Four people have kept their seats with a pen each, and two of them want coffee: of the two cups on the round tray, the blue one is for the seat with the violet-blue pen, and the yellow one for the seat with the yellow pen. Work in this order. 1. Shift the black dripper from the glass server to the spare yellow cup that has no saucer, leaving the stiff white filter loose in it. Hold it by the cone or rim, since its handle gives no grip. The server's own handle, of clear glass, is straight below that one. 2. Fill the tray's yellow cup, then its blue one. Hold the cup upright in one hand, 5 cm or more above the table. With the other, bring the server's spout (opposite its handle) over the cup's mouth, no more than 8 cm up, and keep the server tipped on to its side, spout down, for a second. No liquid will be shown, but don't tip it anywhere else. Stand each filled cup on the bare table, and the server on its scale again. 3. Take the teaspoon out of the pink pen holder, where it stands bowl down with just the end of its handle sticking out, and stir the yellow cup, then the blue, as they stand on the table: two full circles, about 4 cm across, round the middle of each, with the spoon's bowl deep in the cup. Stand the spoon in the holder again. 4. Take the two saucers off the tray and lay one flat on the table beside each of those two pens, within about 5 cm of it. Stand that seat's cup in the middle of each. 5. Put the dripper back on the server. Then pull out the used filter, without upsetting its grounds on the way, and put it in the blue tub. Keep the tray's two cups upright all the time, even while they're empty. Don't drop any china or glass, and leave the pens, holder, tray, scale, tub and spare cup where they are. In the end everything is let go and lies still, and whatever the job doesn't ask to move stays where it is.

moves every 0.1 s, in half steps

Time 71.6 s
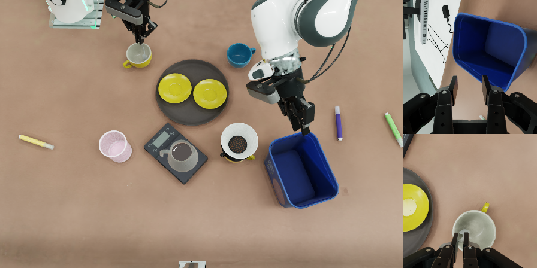C571 R447730414488595472410501544011e371592471 L571700318536567435467574558037e611598442

R475498547
R455498541
R438494523
R430490511
R436486491
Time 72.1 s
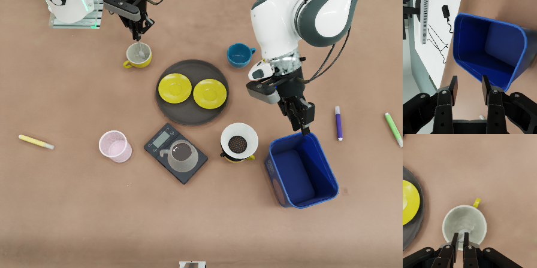C571 R443732417486595472410500544011e369592473 L571700318536567435467574558037e611598442

R441486473
R465486459
R483488452
R509492458
R529492463
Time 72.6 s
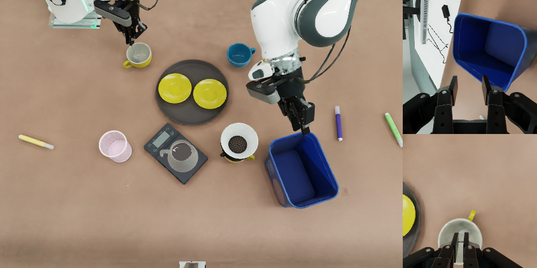C571 R438730411486595473411500547011e367592474 L571700318536567435467574558037e611598442

R544496479500494500490
R550502493502494502490
R544506515502494504490
R539508533502494504490
R517472532
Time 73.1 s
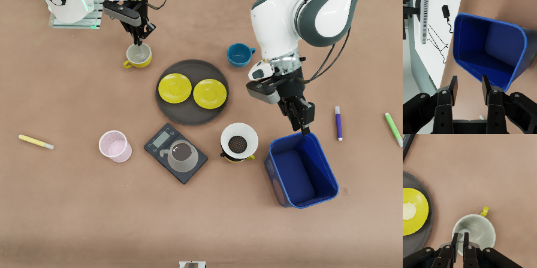C571 R446730412488595472410501544011e370592472 L571700318536567435467574558037e611598442

R496436524
R484390514502498504490
R478352508500492502490
R532370509500468500490
R588404512502444500490
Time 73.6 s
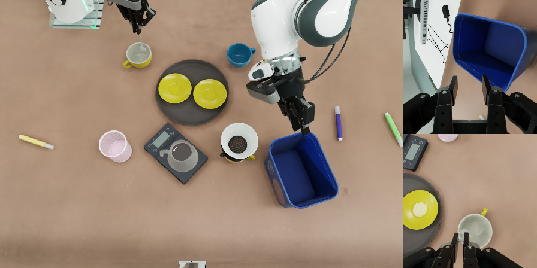C571 R449713412489595470407502538011e364592478 L571700318536567435467574558037e611598442

R636452515504430502490
R662488515506424506490
R682510508506420506490
R694520500506418506490
R696522494504418508490
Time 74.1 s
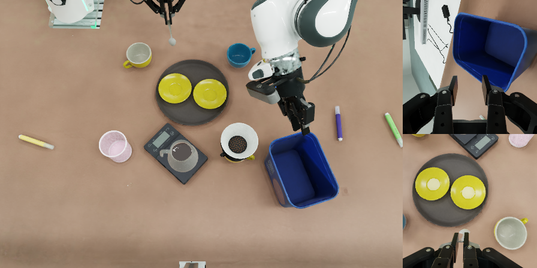C571 R478707415505595469400502490011e373593471 L571700318536567435467574558037e611598442

R696516492502418506490
R696512492500418506490
R694508492498420504490
R664506495498432504490
R634506497500444504490
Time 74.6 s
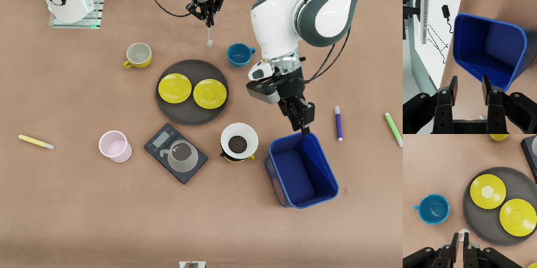C571 R508709414517595474414501449011e393597460 L571700318536567435467574558037e611598442

R586506498500464504490
R548502501500478504490
R520500504500488504490
R506496504500492504490
R502496506500494504490
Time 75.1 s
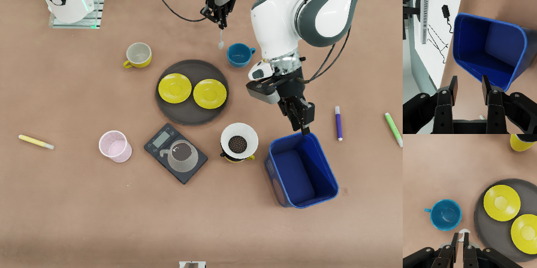C571 R519710413520595476422501438011e400601456 L571700318536567435467574558037e611598442

R500496506500494504490
R500498506
R498500504
hold
hold
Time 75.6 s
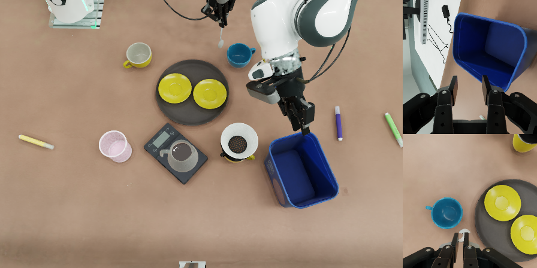C571 R519709414519595477423500436011e400601456 L571700318536567435467574558037e611598442

hold
hold
hold
hold
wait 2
R532500501
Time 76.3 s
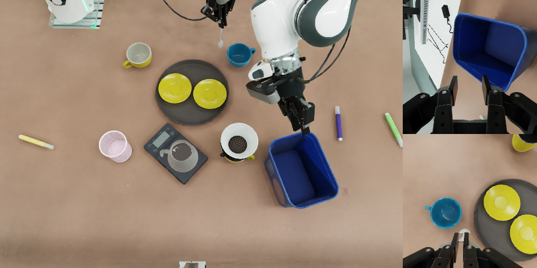C571 R519709413519595477423499436011e401602456 L571700318536567435467574558037e611598442

R562498501
R600504504
R626512503
R606550510
R576584514
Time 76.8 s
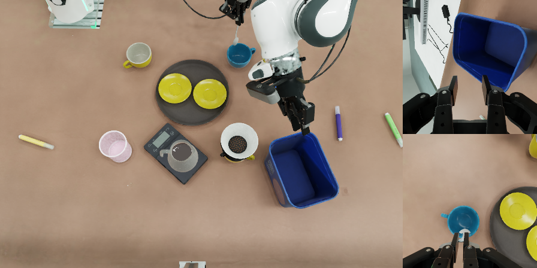C571 R534711417519596479425500434011e410608453 L571700318536567435467574558037e611598442

R542602513496506500490
R522602514496506498490
R514582506494504494490
R512562498494504494490
R492534488494504494490
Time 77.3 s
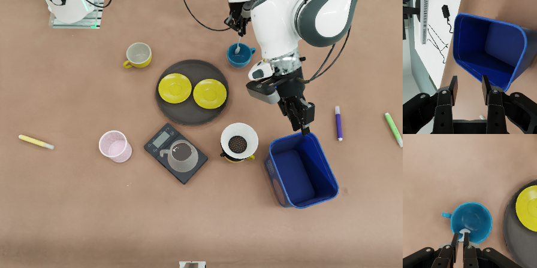C571 R537730420516596479424499435011e419616451 L571700318536567435467574558037e611598442

R474512483496504494490
R465498469496504492490
R461492461496502494490
R469490451496502494490
R479490446496500496490
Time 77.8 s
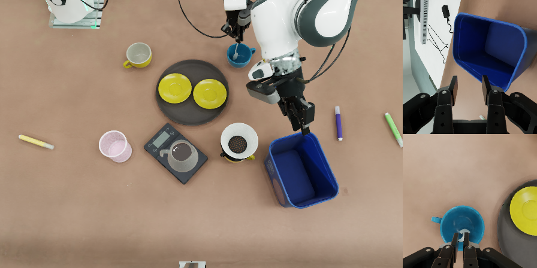C571 R535732415517596479423499436011e419616450 L571700318536567435467574558037e611598442

R501490454496500496490
R521490462496498494490
R542490481496498494490
R554494497
R550500515
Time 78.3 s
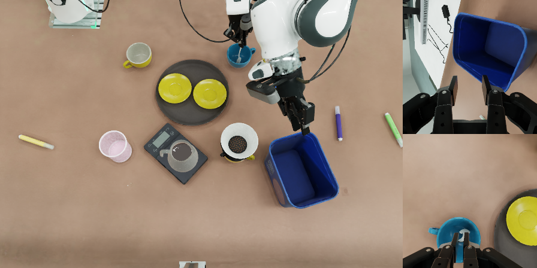C571 R538730410519596477423500436011e420618448 L571700318536567435467574558037e611598442

R545504531
R525502544
R507500546
R483496538
R463494529
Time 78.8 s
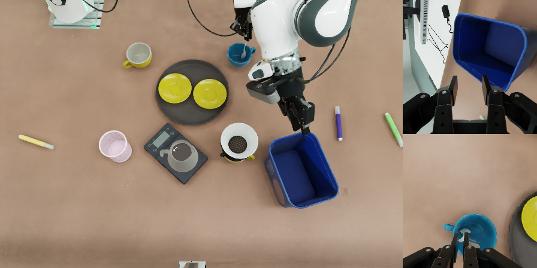C571 R543731417519596478425500434011e423619450 L571700318536567435467574558037e611598442

R444494513
R430494503
R434492485
R437490465
R457490451
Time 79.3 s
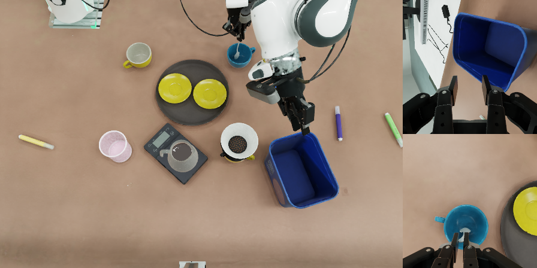C571 R536732416517596478423499436011e420616450 L571700318536567435467574558037e611598442

R475490446
R501490454
R521490464
R542490483
R554496495
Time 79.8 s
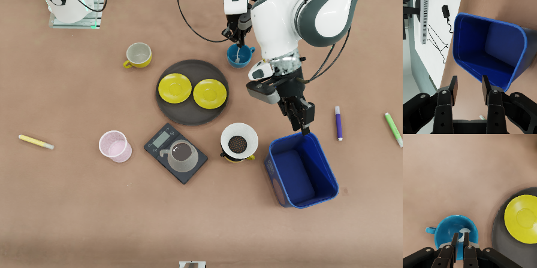C571 R536730409518596477423499436011e419616449 L571700318536567435467574558037e611598442

R550502515
R545504533
R525502546
R507500550
R483496542
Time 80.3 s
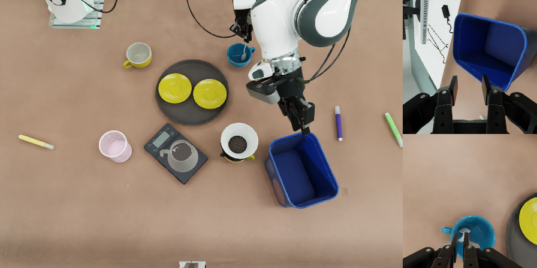C571 R543731416519596478425500434011e423620450 L571700318536567435467574558037e611598442

R463494533
R444494515
R430494503
R434490483
R437490465
